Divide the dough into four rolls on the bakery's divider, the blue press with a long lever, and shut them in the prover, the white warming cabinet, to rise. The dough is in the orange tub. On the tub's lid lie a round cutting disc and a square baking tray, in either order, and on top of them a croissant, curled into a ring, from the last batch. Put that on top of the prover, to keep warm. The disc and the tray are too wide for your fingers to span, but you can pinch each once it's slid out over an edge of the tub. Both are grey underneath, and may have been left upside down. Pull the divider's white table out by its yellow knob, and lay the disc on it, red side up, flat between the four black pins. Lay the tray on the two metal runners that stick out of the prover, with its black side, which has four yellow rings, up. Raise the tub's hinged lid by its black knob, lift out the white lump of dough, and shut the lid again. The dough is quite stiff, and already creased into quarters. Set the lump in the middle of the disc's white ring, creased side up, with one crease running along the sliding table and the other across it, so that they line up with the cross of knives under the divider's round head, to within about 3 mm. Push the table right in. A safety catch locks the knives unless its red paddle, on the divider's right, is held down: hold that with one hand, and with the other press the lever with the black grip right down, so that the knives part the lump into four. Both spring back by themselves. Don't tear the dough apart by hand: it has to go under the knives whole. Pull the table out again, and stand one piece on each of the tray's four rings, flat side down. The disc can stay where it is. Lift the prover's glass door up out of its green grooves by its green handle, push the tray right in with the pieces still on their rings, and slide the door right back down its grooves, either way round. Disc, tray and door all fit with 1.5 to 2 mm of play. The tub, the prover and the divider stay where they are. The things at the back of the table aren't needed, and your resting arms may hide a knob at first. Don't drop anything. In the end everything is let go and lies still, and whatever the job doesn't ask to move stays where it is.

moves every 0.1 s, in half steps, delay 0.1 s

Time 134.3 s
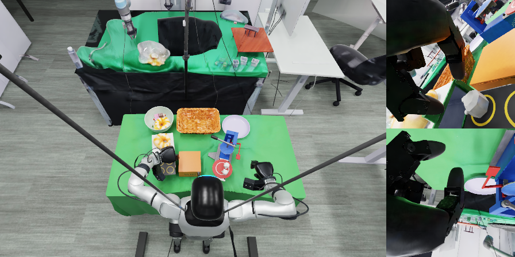C558 R584766351493596525471474592027e590705294 L468774378489586550401487501041e439725323

L642496467474528487505
L652504461474530487505
L658508458476530490505
L655508457480526493505
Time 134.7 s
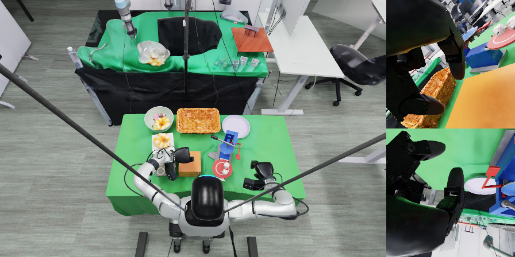C558 R584766351493596525471474592027e590705294 L496774372504593537402496522042e447728331

L655506457484522495505
L652508457487516498505
L648506457490508499505
L646504458491500500505
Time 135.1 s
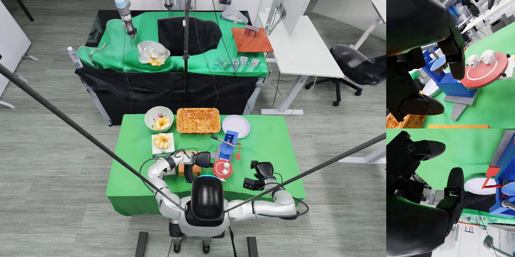C558 R584766351493596525471474592027e590705294 L521775364511595529406500534042e459734338

L627502461491494500505
L613500465494490501505
L579500477497490502505
L557498484497490502500
